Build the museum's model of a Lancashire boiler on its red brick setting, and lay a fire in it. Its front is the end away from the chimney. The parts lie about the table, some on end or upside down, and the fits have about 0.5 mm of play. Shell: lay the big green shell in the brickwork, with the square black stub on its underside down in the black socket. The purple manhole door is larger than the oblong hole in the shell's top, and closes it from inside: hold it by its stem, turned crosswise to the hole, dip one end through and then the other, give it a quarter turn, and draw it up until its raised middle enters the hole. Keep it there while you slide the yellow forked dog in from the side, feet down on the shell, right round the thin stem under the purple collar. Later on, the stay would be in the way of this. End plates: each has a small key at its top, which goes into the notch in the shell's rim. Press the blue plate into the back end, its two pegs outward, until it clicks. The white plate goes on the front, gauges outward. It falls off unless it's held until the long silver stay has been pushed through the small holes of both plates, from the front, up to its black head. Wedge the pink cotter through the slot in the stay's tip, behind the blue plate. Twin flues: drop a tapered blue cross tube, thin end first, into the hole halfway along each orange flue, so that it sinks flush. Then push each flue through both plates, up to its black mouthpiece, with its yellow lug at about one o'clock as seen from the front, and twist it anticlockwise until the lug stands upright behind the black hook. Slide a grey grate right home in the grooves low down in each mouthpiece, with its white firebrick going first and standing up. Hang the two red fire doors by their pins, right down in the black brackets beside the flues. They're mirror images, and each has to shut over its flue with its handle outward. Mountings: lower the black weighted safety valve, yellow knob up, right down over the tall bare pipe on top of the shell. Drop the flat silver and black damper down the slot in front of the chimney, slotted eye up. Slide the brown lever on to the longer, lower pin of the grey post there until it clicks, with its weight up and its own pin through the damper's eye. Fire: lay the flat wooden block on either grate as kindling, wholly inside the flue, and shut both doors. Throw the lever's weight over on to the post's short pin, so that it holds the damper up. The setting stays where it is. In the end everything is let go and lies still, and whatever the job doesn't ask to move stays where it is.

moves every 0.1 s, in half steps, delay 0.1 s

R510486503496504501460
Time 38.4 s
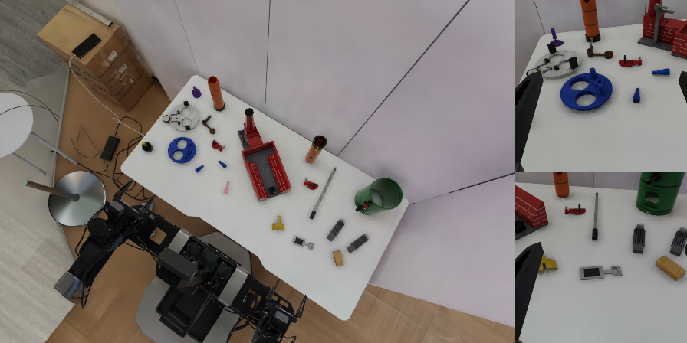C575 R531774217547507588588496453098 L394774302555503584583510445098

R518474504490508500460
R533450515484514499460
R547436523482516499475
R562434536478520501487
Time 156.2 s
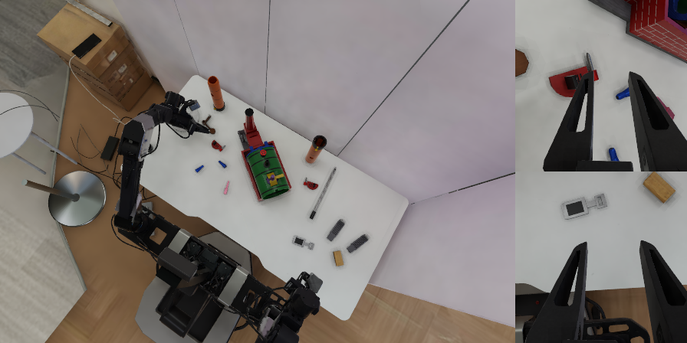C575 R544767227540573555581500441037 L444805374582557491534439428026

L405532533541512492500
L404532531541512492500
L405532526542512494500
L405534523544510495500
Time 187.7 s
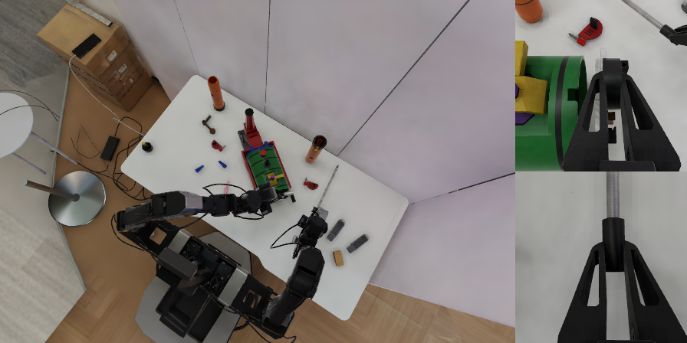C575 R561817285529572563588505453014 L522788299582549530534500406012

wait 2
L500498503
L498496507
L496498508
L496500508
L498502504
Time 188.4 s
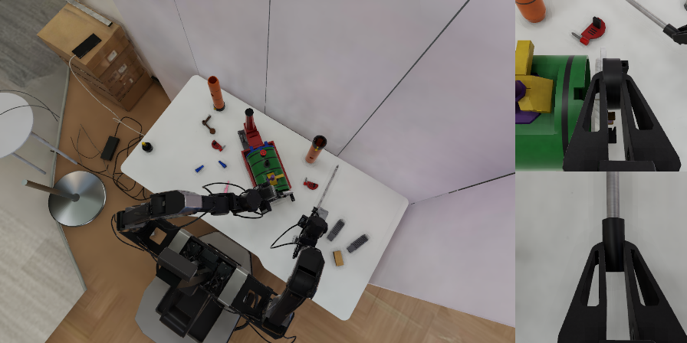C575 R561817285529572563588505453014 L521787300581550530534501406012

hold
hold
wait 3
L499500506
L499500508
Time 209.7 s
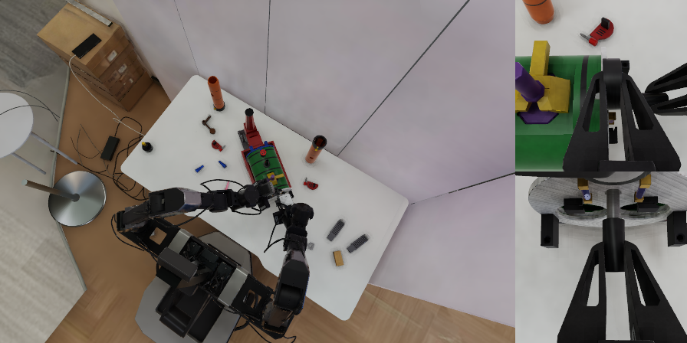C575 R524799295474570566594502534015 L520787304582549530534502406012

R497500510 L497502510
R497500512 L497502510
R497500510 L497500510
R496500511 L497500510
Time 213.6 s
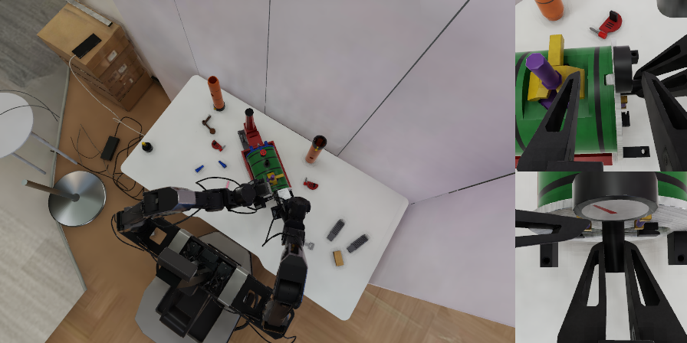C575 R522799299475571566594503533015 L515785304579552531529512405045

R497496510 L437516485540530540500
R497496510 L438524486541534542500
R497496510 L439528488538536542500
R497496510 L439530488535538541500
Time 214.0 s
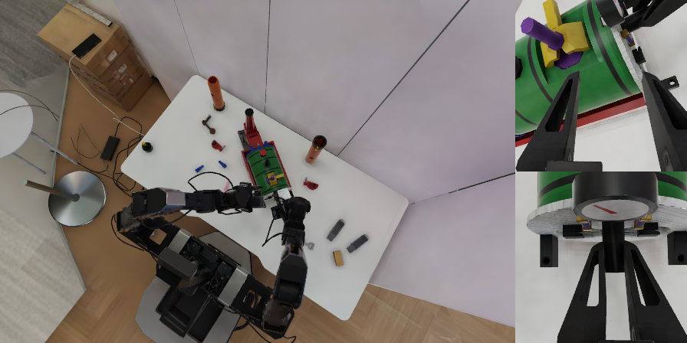C575 R522799300475571566594503533015 L503788302571564530500543410045

R497496510 L437530489535540541500
R497496510 L434528489534542542500
R497496510 L434528489534542542500
R497496510 L436528490531544542500
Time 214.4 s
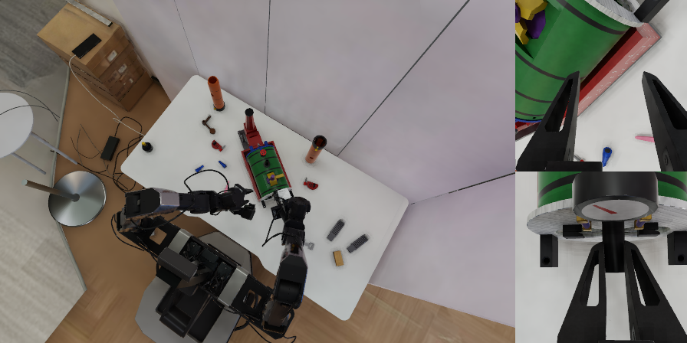C575 R522799300475571566594503533015 L491793300559576529460558429045

R497496510 L435530493531544542500
R496496508 L436540497530542545500
R496496508 L438548501530542547500
R497496510 L444552502527542550500
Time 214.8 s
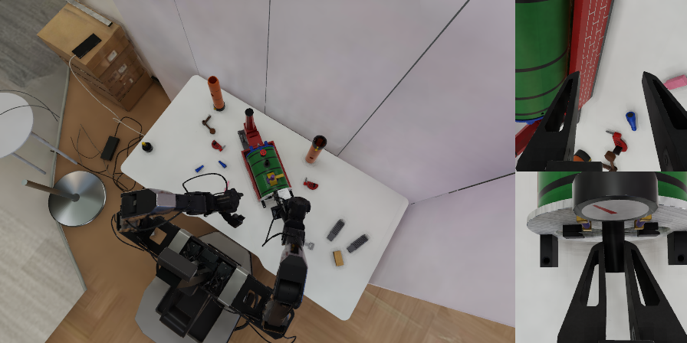C575 R522799300475571566594503533015 L480799299544584530426553460045

R497496510 L448554506527542550500
R497496510 L450556510527542550500
R497496510 L451554511525542551500
R497496510 L452554516522540551500
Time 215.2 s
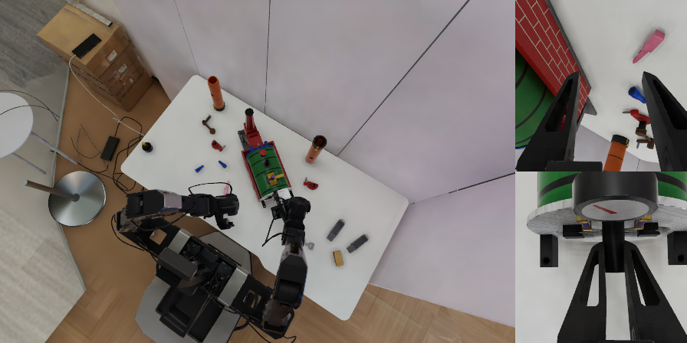C575 R522799300475571566594503533015 L470808301525589537404529495045

R497496510 L456556518518540549500
R497496510 L469544515512526533500
R497496510 L477536512507512520500
R497496510 L489518508503506508500
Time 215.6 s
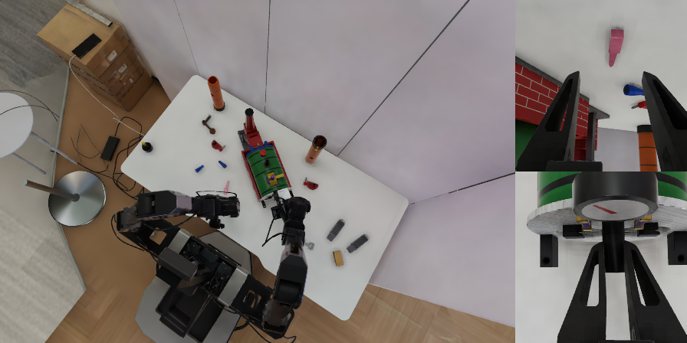C575 R522799300475571566594503533015 L464817303511590543402503519045

R497496510 L496508505
R496496508 L498502504
R497496510 L498502504
R497496510 L497502502
R497496510 L497504502
R497496510 L497502502
R496496508 L497502502
R497496510 L497502502
R497496510
R497496510 L498522511503504500488
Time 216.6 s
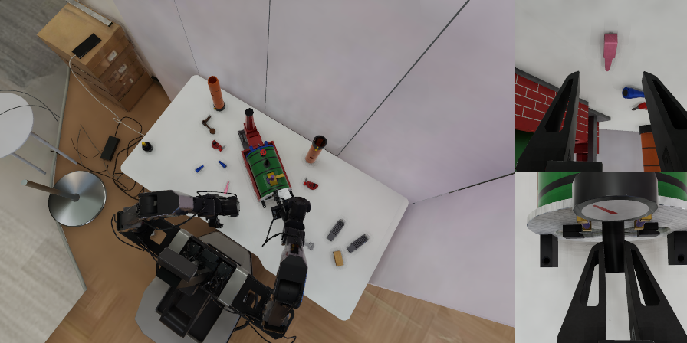C575 R522799300475571566594503533015 L463818304510590543402500521045

R496496508 L500536520504504502488
R496496508 L495536516504502505493
R496496508 L497530512
R497496510 L501526512
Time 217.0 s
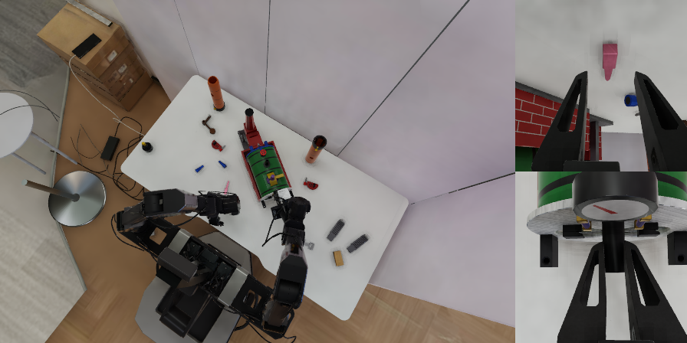C575 R522799300475571566594503533015 L463823307510589545403499524034

R497496510 L499526513
R497496510 L497522510
R496496508 L498516504
R497496510 L501514504
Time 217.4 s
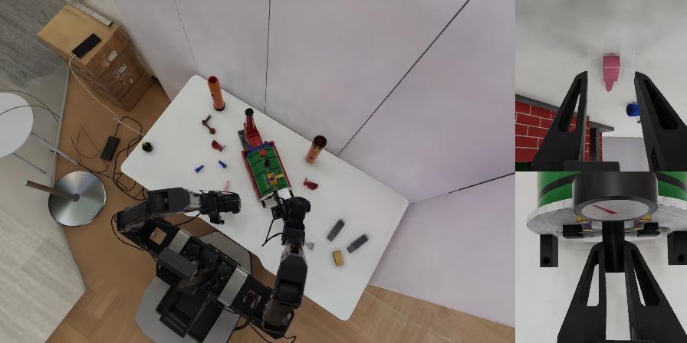C575 R522799300475571566594503533015 L464827309510589545403499524034

R497496510 L499514506
R497496510 L500514507
R497496510 L499514506
R497496510 L500510503
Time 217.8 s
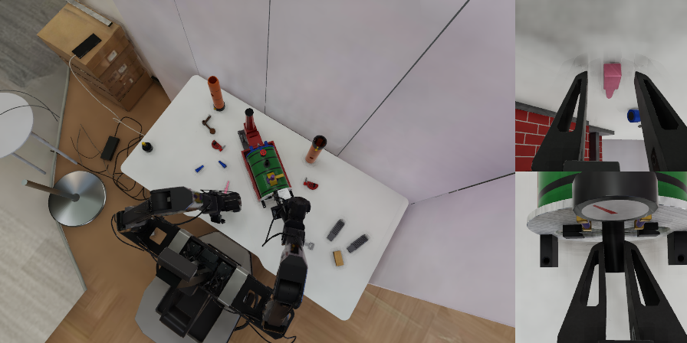C575 R522799300475571566594503533015 L464830310510589546403499524034

R496496508 L498506501
R496496508
R497496510
R497496510
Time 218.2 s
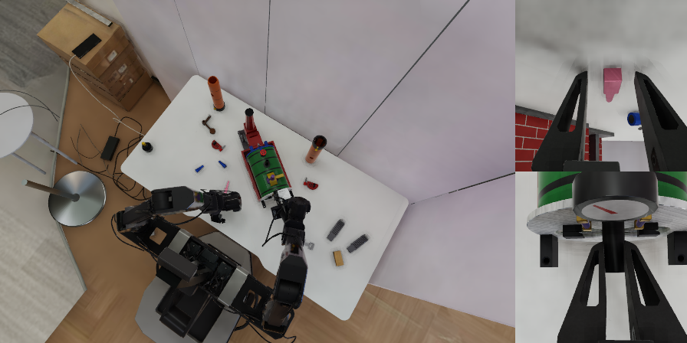C575 R522799300475571566594503533015 L464831310510589545403498524034

R497496510
R497496510
R497496510
R496496508
R497496510 L500500500497500500465
R497496510 L500500500497500500465
R496496508 L501498502500500500479
R497496510 L500498500500500500490
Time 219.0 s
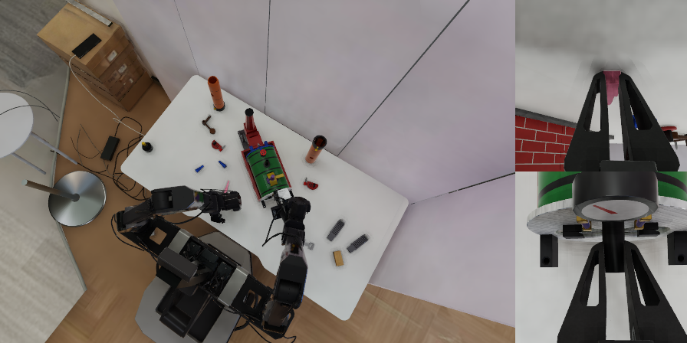C575 R522799300475571566594503533015 L464831310510589544403499524011

R497496510 L502498499500500500490
R497496510 L502498499500500500490
R497496510
R496496508
R497496510
R497496510
R497496510
R497496510
R496496508
R497496510
R497496510 L505476506499496496490
R496496508 L510452510498492491490
R497496510 L525430534497474475490
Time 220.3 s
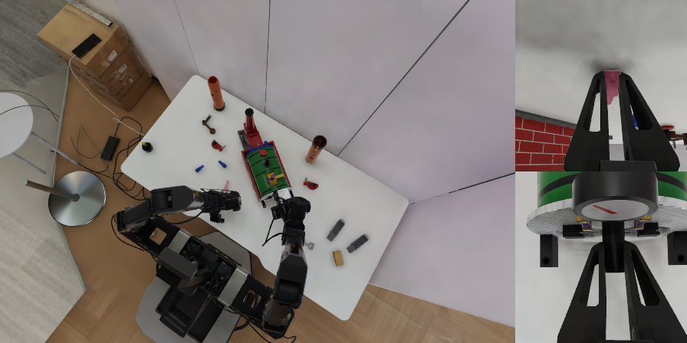C575 R522799300475571566594503533015 L463829311508589544403498523011

R497496510 L536420555493458463490
R496496508 L533422572490450460490
R496496508 L531426576489448458490
R497496510 L531432572488450457490
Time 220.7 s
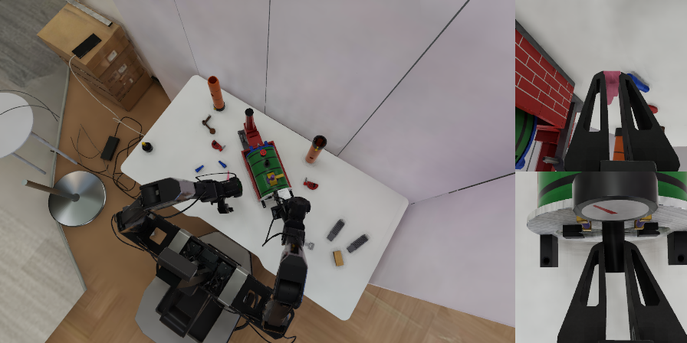C575 R522799300475571566594503533015 L469816320516589542402520494011

R497496510 L533436568487450455490
R497496510 L536440558481450454490
R496496508 L540444550480452453490
R496496508 L542450544478454454490
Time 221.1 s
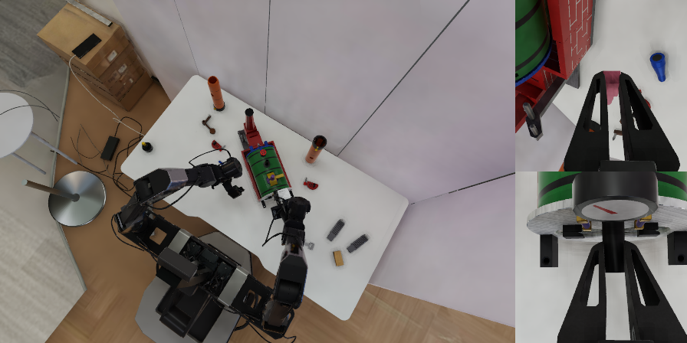C575 R522799300475571566594503533015 L475805331528588539421544457011

R497496510 L543456538475456456490
R497496510 L543454535472458456490
R497496510 L543450535471458457490
R497496510 L541446535471458457490
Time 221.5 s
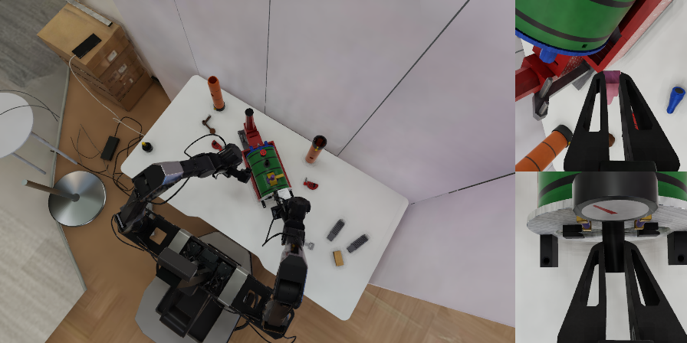C575 R522799300475571566594503533015 L483796337543584534456552427011

R496496508 L541442535470460455490
R496496508 L538442534467462455490
R497496510 L536440538465464456490
R497496510 L534442539467466455490
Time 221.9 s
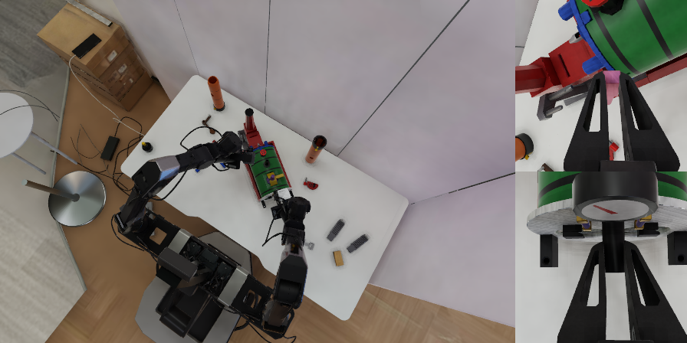C575 R522799300475571566594503533015 L491785343559576528495539408011

R496496508 L534446542467466455490
R497496510 L534464542470470453490
R497496510 L534482542474474452490
R497496510 L521514535481482464490
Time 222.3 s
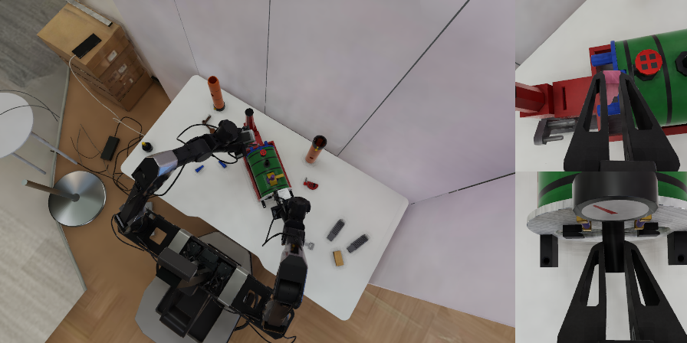C575 R522799300475571566594503533015 L499775350576559528525513404011

R496496508 L512538526487488475490
R496496508 L505542514492494486490
R497496510 L501540504
R497496510 L498526501
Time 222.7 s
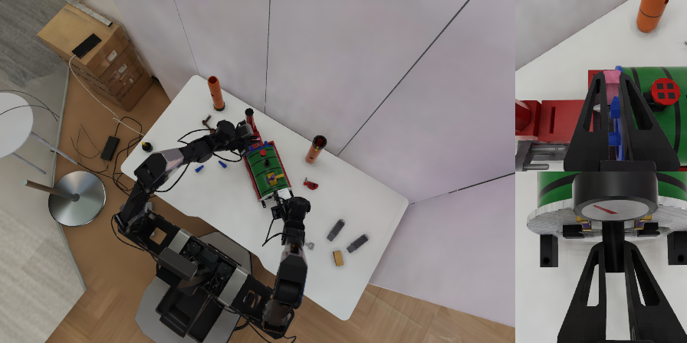C575 R522799300475571566594503533015 L501779354582549529533501406011

R496496508 L498516501
R497496510 L498508501
R497496510 L500504503
R496496508
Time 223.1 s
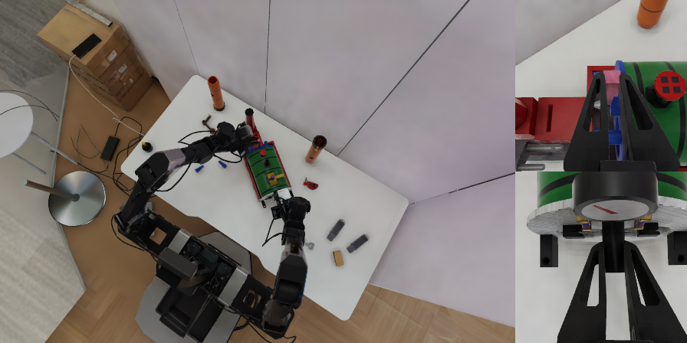C575 R522799300475571566594503533015 L501782354582549529533500406011

R497496510
R497496510
R497496510
R497496510
R496496508
R497496510
R497496510
R496496508 L502504499
R496496508 L502508496
R497496510 L504510495
R497496510 L504514495
